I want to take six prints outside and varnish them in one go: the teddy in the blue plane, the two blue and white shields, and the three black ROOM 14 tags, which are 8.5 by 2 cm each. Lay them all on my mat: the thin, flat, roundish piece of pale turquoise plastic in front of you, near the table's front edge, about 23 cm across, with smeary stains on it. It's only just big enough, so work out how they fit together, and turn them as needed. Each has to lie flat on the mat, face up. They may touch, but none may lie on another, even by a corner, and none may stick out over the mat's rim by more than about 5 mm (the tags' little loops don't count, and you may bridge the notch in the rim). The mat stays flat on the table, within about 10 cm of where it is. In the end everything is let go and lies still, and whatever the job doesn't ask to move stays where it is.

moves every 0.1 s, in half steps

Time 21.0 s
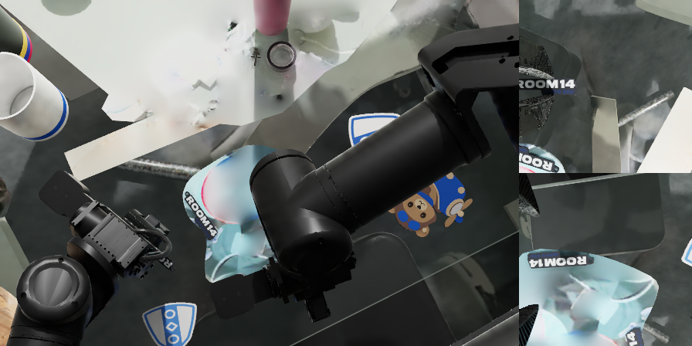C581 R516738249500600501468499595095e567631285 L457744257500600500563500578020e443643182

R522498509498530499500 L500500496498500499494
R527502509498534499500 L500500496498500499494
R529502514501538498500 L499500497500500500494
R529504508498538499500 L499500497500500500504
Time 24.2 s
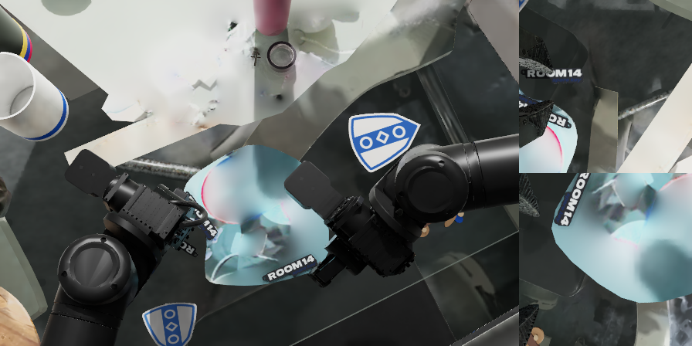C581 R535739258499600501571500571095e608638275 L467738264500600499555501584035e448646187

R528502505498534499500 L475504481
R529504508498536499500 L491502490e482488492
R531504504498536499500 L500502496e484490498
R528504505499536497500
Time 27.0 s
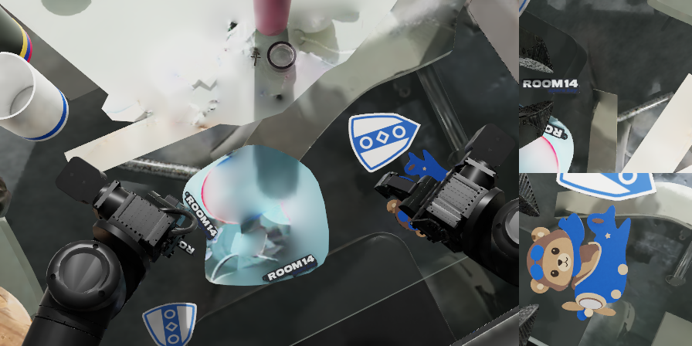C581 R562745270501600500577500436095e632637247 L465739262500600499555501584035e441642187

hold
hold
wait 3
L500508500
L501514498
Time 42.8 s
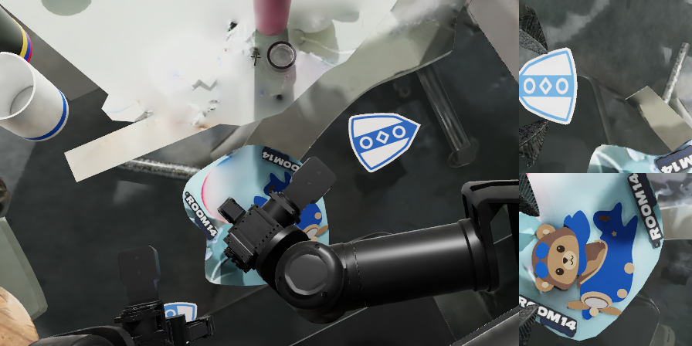C581 R502744260500600499572500430095e578651253 L467747224500600500598500519076e421622185

R536482534502508501500 L498496499499500502489
R553492544500514500500 L496496500500500500489
R559498546500514500500 L496496500500500500494
R550502536500512500500e540492523 L497496501500500500494
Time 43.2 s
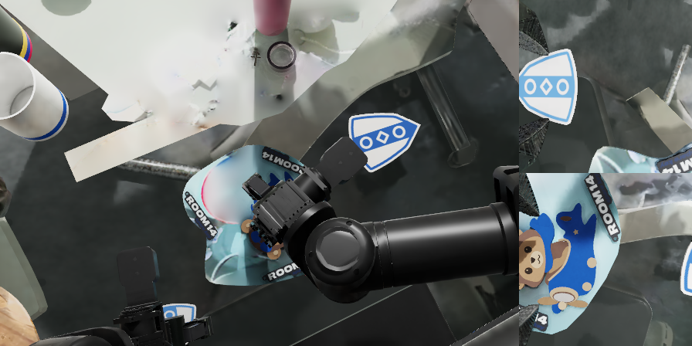C581 R511742268499600500565500424095e586650256 L466747224500600500598500519074e421621185

R550502536501512498500e538492524 L501490503500500500494
R553498545501512498500 L499482502500500500504
R557500550500514500500 L498480506
R560502549500514500500 L502480512502506501500
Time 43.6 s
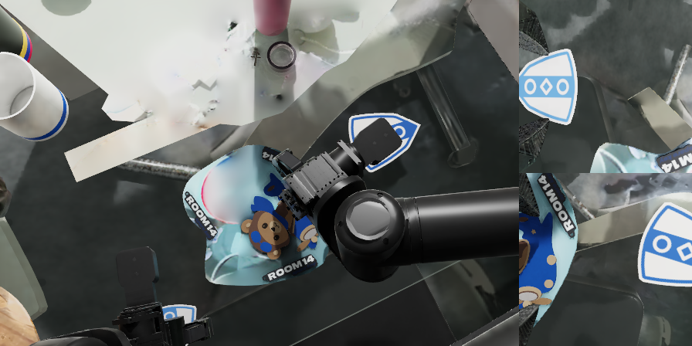C581 R521742276500600500558500419095e594648260 L467744224500600500598500518074e421620185

R562504545500514500500 L507482516502512501500
R558504543500514500500 L508484516500514500500
R558504543501514498500 L511490520500518500500
R559504546501514498500 L514494523502520501500
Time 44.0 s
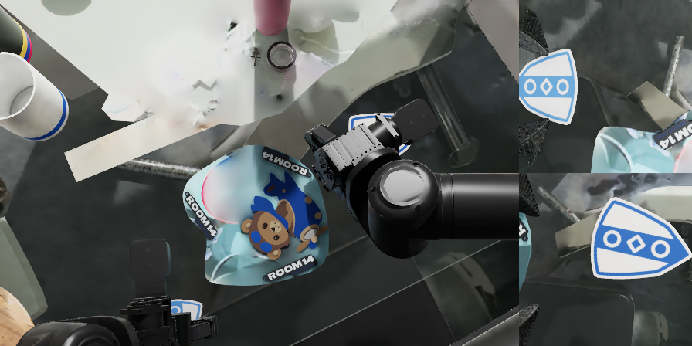C581 R532743285500600500550500413095e603647261 L469742226500600500600500507074e421620188

R558504543500514500500 L512496522502520501500
R560504544500514500500 L512498522500522500500
R562504545500514500500 L515498526500526500500
R559504546501514498500 L516498528500526500500
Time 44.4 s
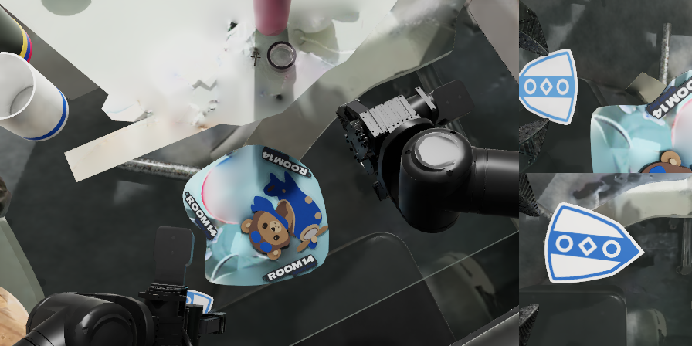C581 R544744294499600500541500409095e610644262 L472742230500600499599500490074e422622194

R560506544501514498500 L520498530500528500500
R560508544500514500500 L520498534502534501500
R542506528501508498500e516496492 L513496525503522499500
R530504521501506498500e508500490 L512496522500522500500
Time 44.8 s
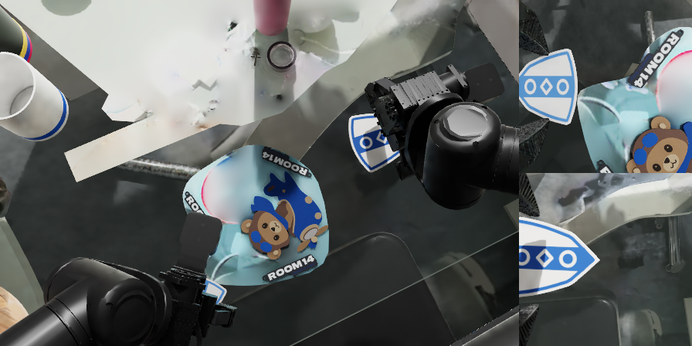C581 R553745302500600501534501406095e614642262 L476742235500600500596500471074e425623202

R523504512497506501500 L517498527499532502500
R518502509 L527496539502536501500e525512545
R510502506 L523498538500536500500e526510543
L527498535501536498500
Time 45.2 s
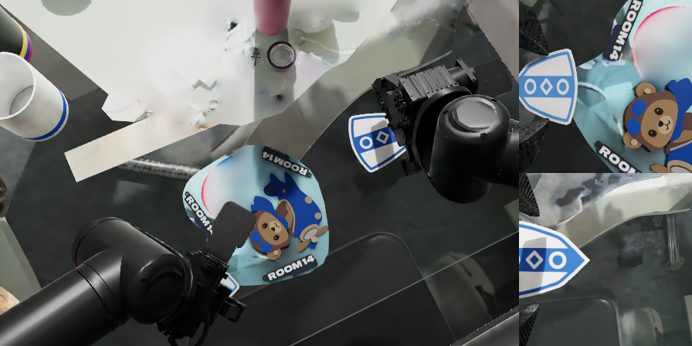C581 R555745304499600500532500405095e615642261 L481742241500600500585500447074e430625211

L525496539502536501500
L521496533500534500500
L518496529500528500500
L510498524501522503500
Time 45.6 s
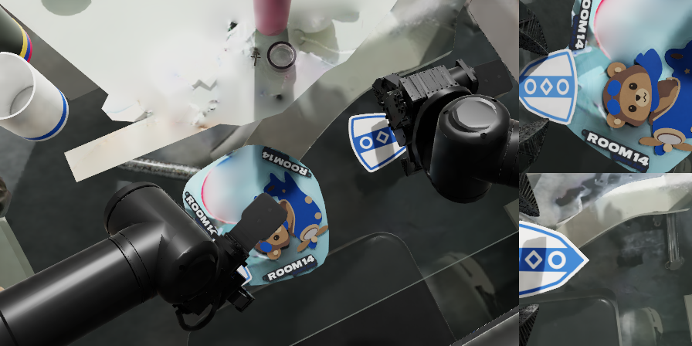C581 R555745304499600500532500405095e615642261 L486742247500600500571500429074e434624220

L505498513502514501500
L504498510500510500500
L506498511500512500500
L507498516500514500500
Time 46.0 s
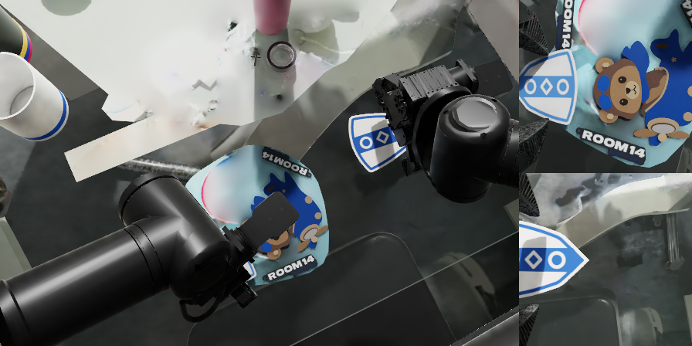C581 R555745304499600500532500405095e615642261 L487742249500600500564500423074e436623224

L505498513499514502500
L505498515501514503500
L506498511502510501500
L500498506
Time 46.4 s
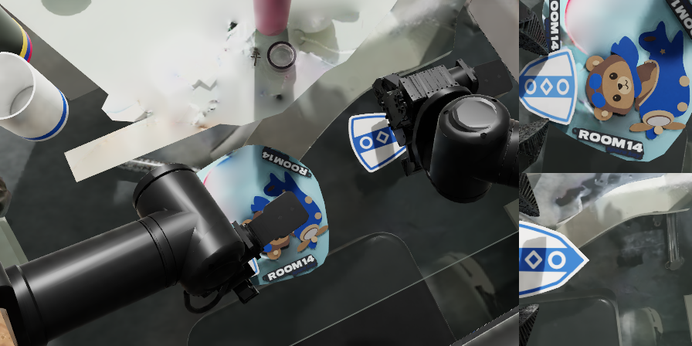C581 R555745304499600500532500405095e615642261 L489742251499600501558501419074e438623227

L499498502
hold
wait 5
R500508500 L498504499
R502514501501502498500 L499508497
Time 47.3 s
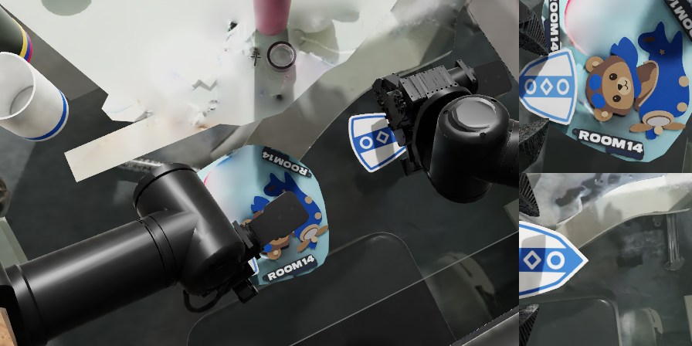C581 R556746304500600500532500405095e615642261 L488742251499600501558501418074e438623227

R500516500 L500512496498498499500
R497514501 L502512494
R499514502 L502512496
R500514500 L503512497
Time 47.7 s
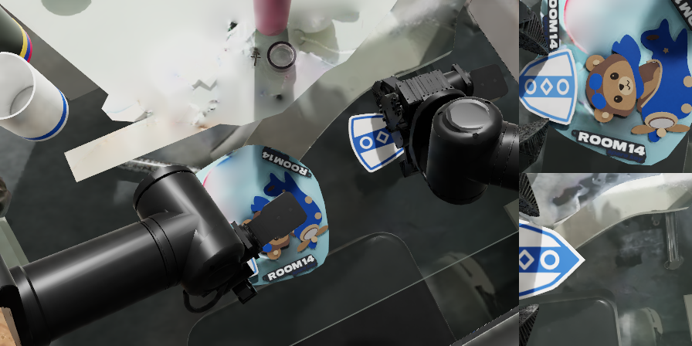C581 R556750304500600500531500405095e613643261 L488744251499600500558501419074e439623227

R498510499 L503510497
R497504501 L503506499
L503504499
hold
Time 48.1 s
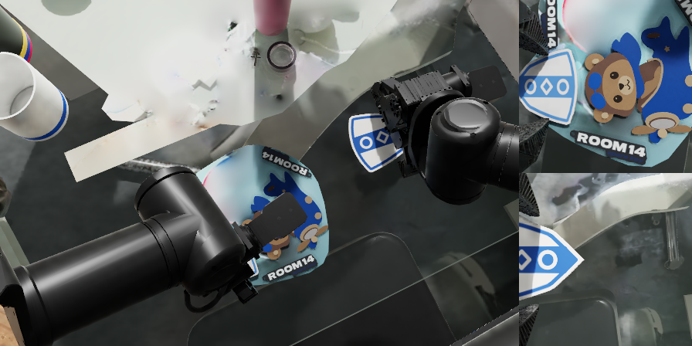C581 R556751304500600500531500405095e613643261 L488745251499600500558500419074e439624227

hold
hold
R497498501500500500494 L501502498500500500520
R497494501500500500494 L501500498500500500520
R498492499500500500489 L500500500500500500516
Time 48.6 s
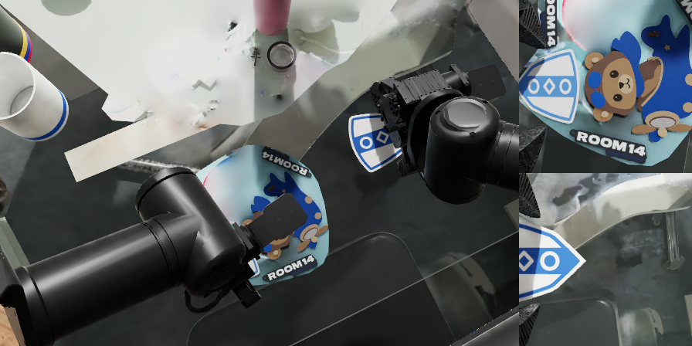C581 R555750304500600500531500405092e612643261 L489745250500600500558500419089e439624227

R498492499500500500489 L500500500500500500507
R502492501500500500489 L500488500
R504492502500500500489 L500476500
R506494502500500500489 L494456504500496500500
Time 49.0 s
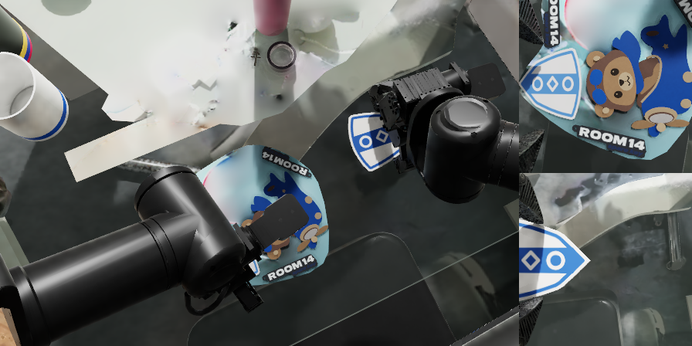C581 R554748304499600500531500405083e613643261 L489742249500600499559500419093e438623226

R506496500501500498489 L490442504
R504498500501500498494 L464448504502484501500
R503498499500500500494 L444460501502472501500
R504498500500500500494 L455480499502482501500
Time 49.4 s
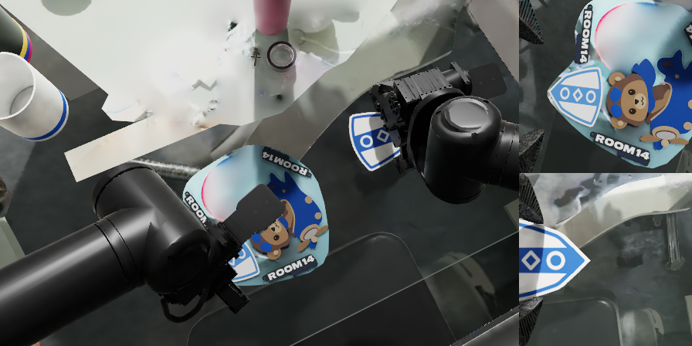C581 R555748304500600500531500405083e613643261 L481733249499600500568500427093e430619221

R504488500498500499504 L457492500502480501500
R503480499 L444496494500470500500
R500482504 L446498495500476500500
R483482499502496501500 L446500495500476500500e477498456
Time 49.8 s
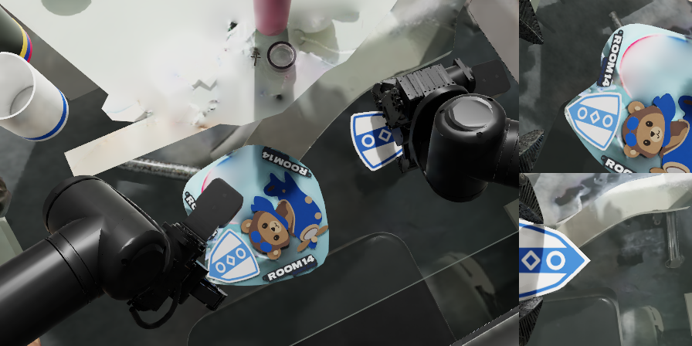C581 R555745304500600499531499405083e614642262 L472733248500600500579500439093e425616214

R468480493502492501500 L438500494500468500500e475496446
R468484493500492500500 L447500491500474500500
R453492489500490500500 L450500495500476500500
R434496486502486501500 L444498494500472500500
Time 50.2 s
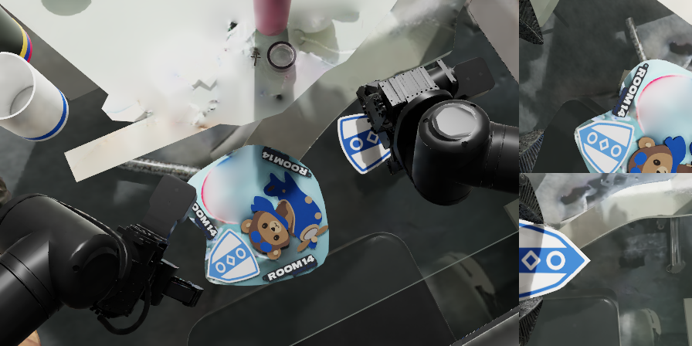C581 R547743302501600500538500407083e611643263 L461733247500600500590500456093e421615206

R438496483499486502500 L444500494499476502500
R441496486499486502500 L457500495500480500500
R436498487502486501500 L462498497500480500500
R428498481500484500500e449514498 L458498496500482500500
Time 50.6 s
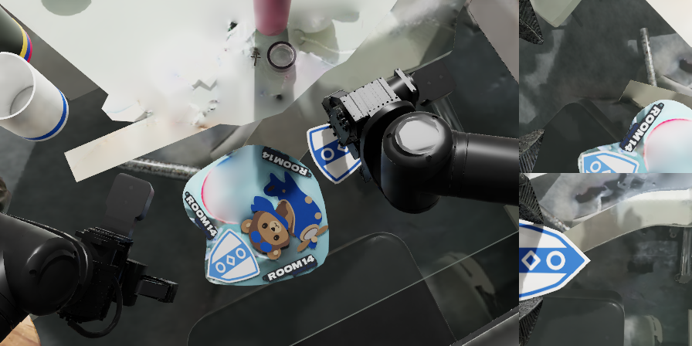C581 R535743298501600500547500412083e602645265 L452733246500600499595500470093e418613201

R426498480500484500500 L468500498502486501500
R425500482499484502500 L475500498502488501500
R428498481499484502500 L479500498500490500500
R428496485500484500500 L487498499
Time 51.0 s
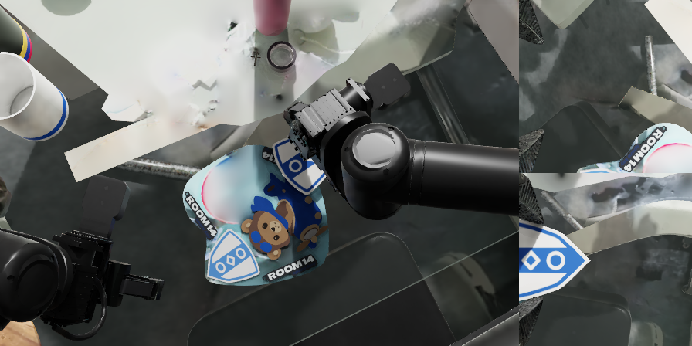C581 R522743294501600500557499418083e592647265 L447733245500600500597500477093e417612198

R425496482500484500500 L496498500
R426496485501484503500
R429498484501484503500
R429498484500484500500
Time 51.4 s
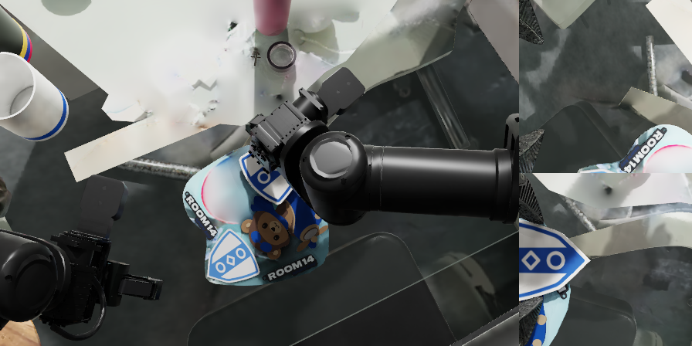C581 R508743291500600500566499425083e581647266 L447733245500600500597500477093e417612198

R431496484500484500500
R454494492502490501500
R466496493502494501500e471488514
R468500493500492500500e470486516
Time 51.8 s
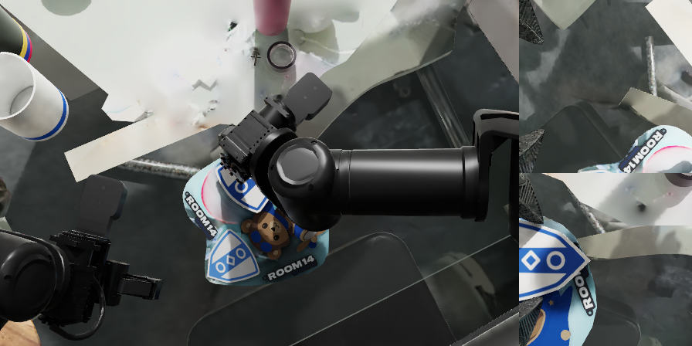C581 R499743288500600499571499430083e573645266 L447732245500600500597500477093e417612198

R464496498502492501500
R468496498502494501500
R474498494
R480498496500496500500
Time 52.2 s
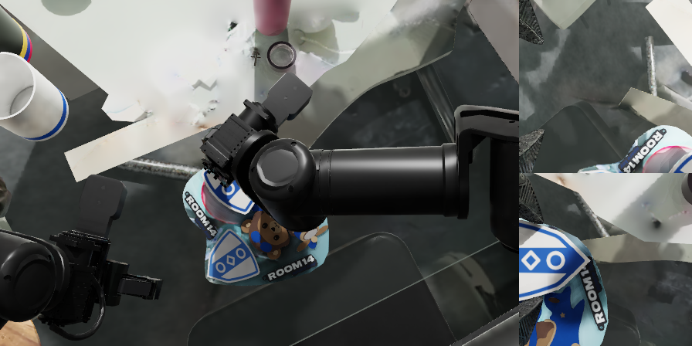C581 R494743287501600500574500433083e568644267 L447732245500600500597500477093e417612198

R483498495e485490511
R482498497499496502500e486488514
R481496503502494501500
R485496500
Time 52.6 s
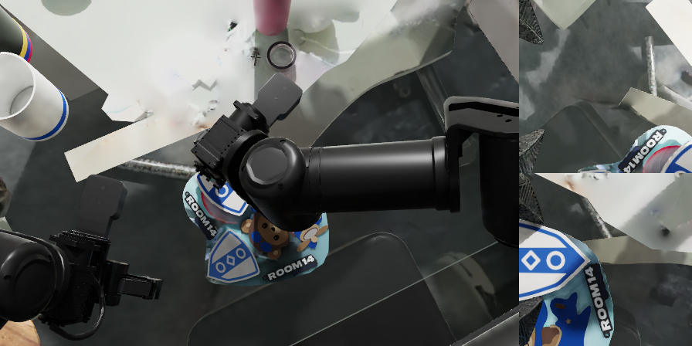C581 R491743286500600500576499435083e565642268 L447732245500600500597500477093e417612198

R488498497
R494498500
hold
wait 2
R496504498
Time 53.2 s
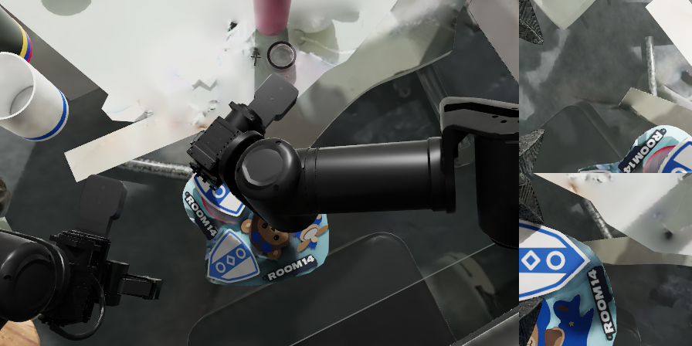C581 R490743286500600500576500435083e564642268 L447732245500600500597500477093e417612198

R497504497
hold
hold
hold
R496506494500502506500
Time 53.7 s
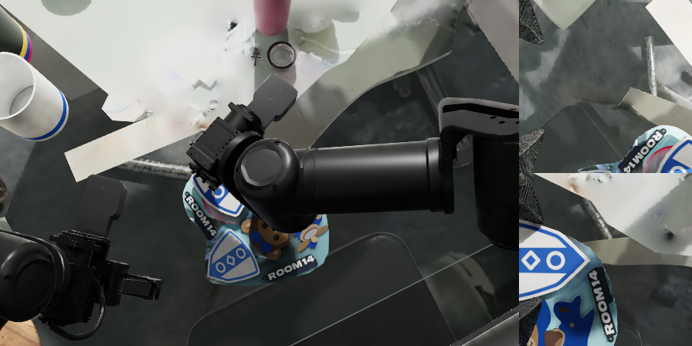C581 R489743286499600500576501435083e564642268 L447732245500600500597500477093e417612198

R495510491498504510500
R502514494498504506500
R506516500
R504514500
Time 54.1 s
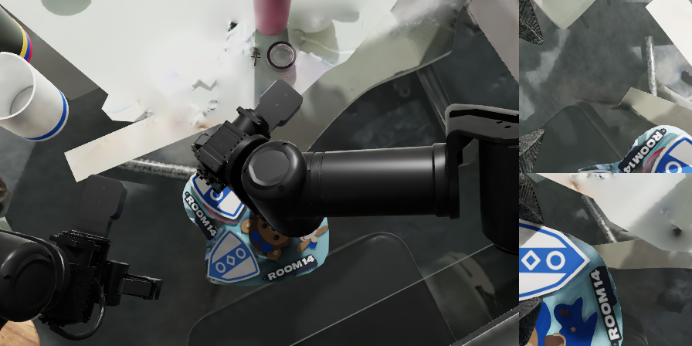C581 R489746285496600500575503434083e565643267 L447732245500600500597500477093e417612198

R501506498
hold
hold
hold
R500500500500500500514
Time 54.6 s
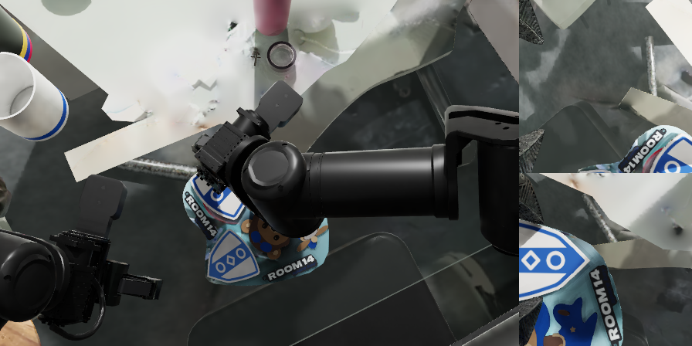C581 R489746285496600499575503434084e565643267 L447732245500600500597500477093e417612198

R500500500500500500512
R500500500500500500510
R500500500500500500506
hold
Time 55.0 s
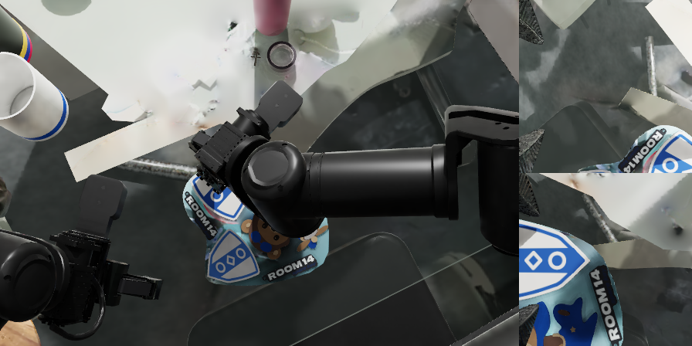C581 R489746285496600499575503434095e565643267 L447732245500600500597500477093e417612198

hold
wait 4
R500490500
R500478500
R507460503
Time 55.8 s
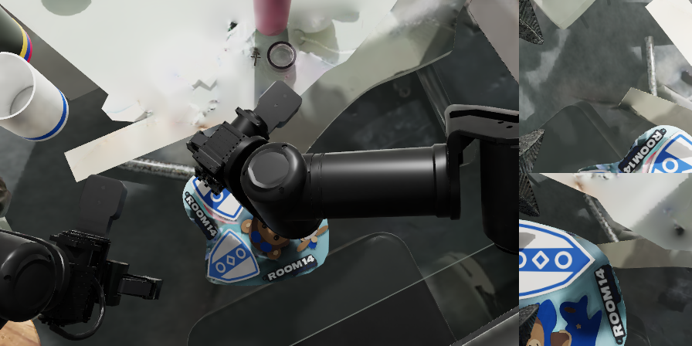C581 R489743284496600499575502434095e567643267 L447732245500600500597500477093e417612198

R512448507
R538448513
R564454518
R582480521
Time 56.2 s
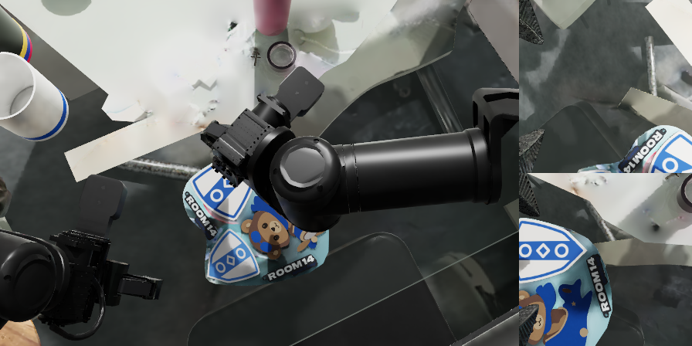C581 R497733286495600499575503434095e577643272 L447732245500600500597500477093e417612198

R582498516502500496500e572490525
R580502516e566488523
R577500519
R579500519
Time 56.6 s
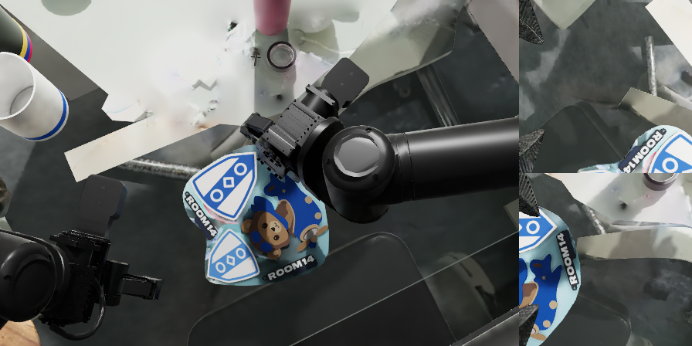C581 R512733289496600500575503434095e591641276 L447732245500600500597500477093e417612198

R579502513
R579502513500500496500
R581502514
R578502515
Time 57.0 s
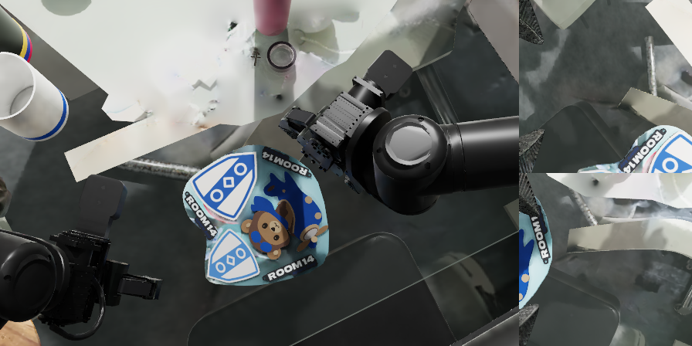C581 R526733291498600499575501434095e604638277 L447732245500600500597500477093e417612198

R580502516
R579502513
R575500513
R550500510
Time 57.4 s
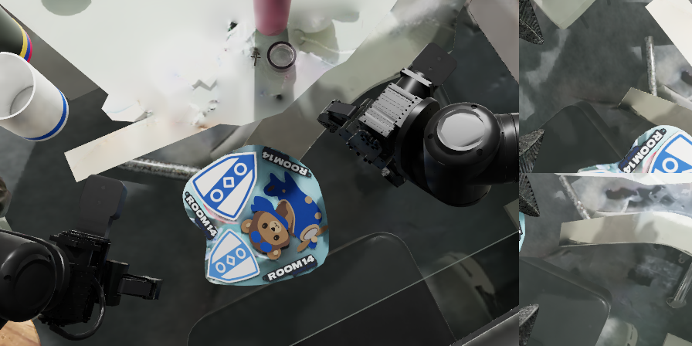C581 R540733294498600499575501434095e615633276 L447732245500600500597500477093e417612198

R540500508502502496500
R537500504
R538500507
R532500507
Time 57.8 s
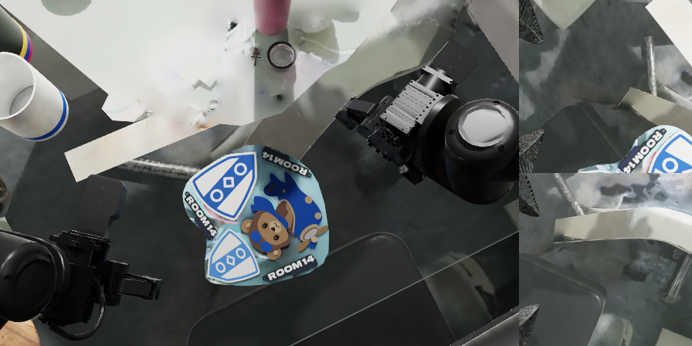C581 R547733295499600500575501434095e620631276 L447732245500600500597500477093e417612198

R526500506
R522500505
R520498504
R518498503
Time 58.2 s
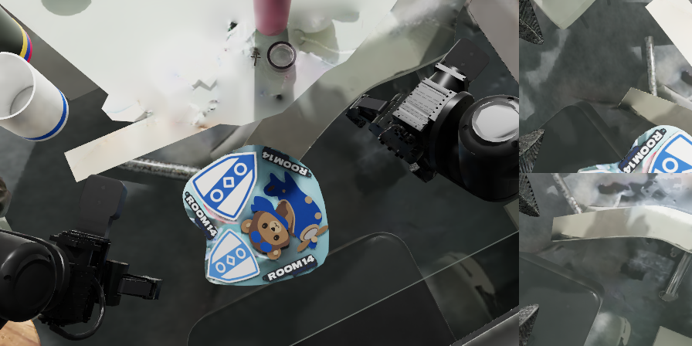C581 R550733295499600500575501434095e623629276 L447732245500600500597500477093e417612198

R518500503
R516500502
R510498502
R506498502
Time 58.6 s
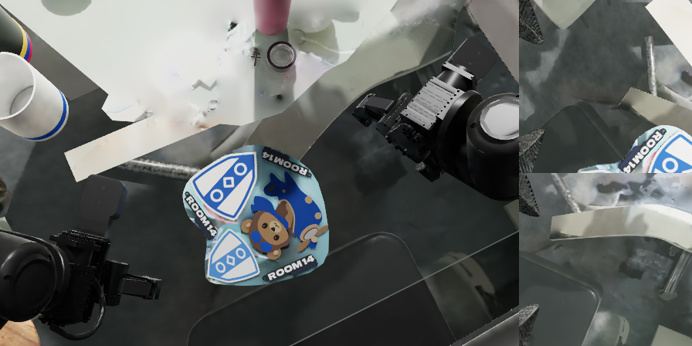C581 R552733296499600500575500434095e624628276 L447732245500600500597500477093e417612198

hold
hold
hold
hold
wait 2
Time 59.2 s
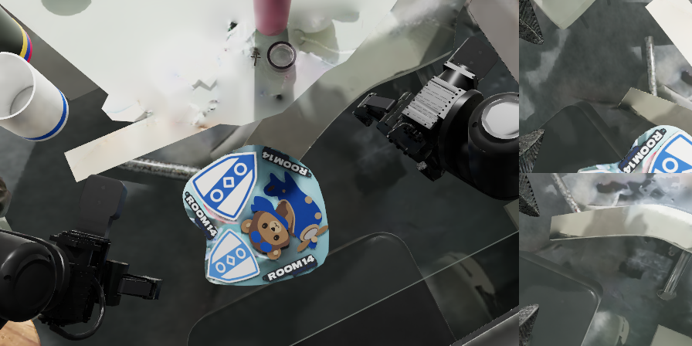C581 R553733296499600500575500434095e625628276 L447732245500600500597500477093e417612198

hold
hold
hold
hold
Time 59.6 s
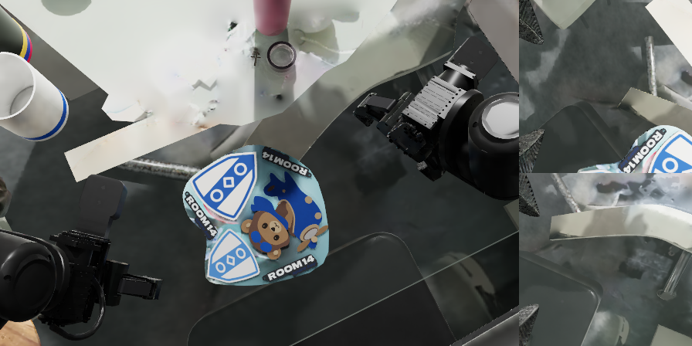C581 R553733296499600500575501434095e625628276 L447732245500600500597500477093e417612198

hold
hold
hold
hold
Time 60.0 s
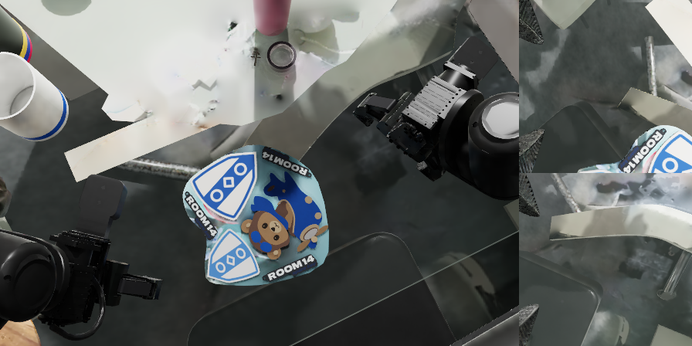C581 R553733296499600500575501434095e625628276 L447732245500600500597500477093e417612198

hold
hold
hold
hold
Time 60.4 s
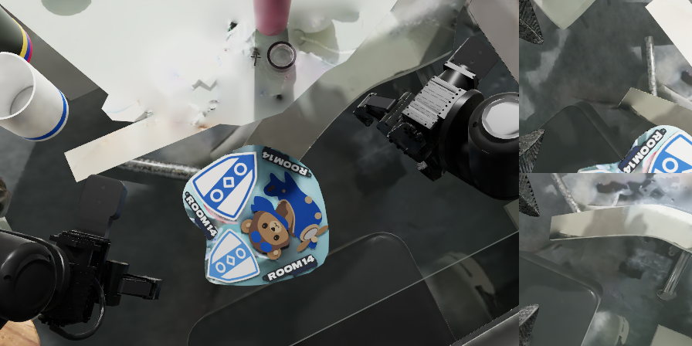C581 R553733296499600500575501434095e625628276 L447732245500600500597500477093e417612198

done
